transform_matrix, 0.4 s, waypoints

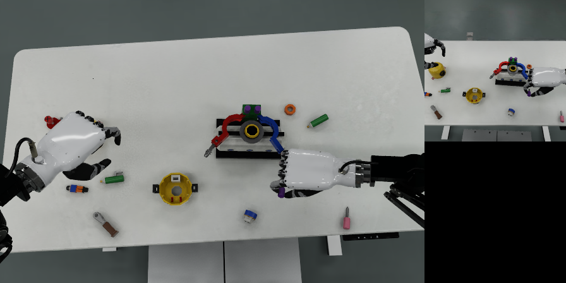R 294 -122 148, -46 43 -78, 34 89 29, 13, tips -41 131 185, -46 166 205, -49 122 151, -69 128 142, -89 134 133. L 355 215 267, 6 -52 -85, 81 -47 35, 31, tips 37 96 198, 41 162 211, 44 111 155, 65 115 148, 87 119 142. Camera 158 27 959, 30 0 -95, 0 -100 0
right matrix: -0.821 0.340 -0.458 0.294 0.132 0.895 0.427 -0.122 0.555 0.290 -0.780 0.148; gripper: 0.013; thumb: -0.041 0.131 0.185; index: -0.046 0.166 0.205; middle: -0.049 0.122 0.151; ring: -0.069 0.128 0.142; little: -0.089 0.134 0.133
left matrix: 0.584 0.809 0.061 0.355 0.711 -0.475 -0.519 0.215 -0.391 0.346 -0.853 0.267; gripper: 0.031; thumb: 0.037 0.096 0.198; index: 0.041 0.162 0.211; middle: 0.044 0.111 0.155; ring: 0.065 0.115 0.148; little: 0.087 0.119 0.142

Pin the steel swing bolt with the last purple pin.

right matrix: -0.660 0.626 -0.415 0.346 0.133 0.642 0.755 -0.050 0.739 0.443 -0.507 0.246; gripper: 0.000; index: -0.046 0.166 0.204
left matrix: 0.863 0.468 0.191 0.362 0.503 -0.759 -0.412 0.088 -0.048 0.452 -0.891 0.315; gripper: 0.037
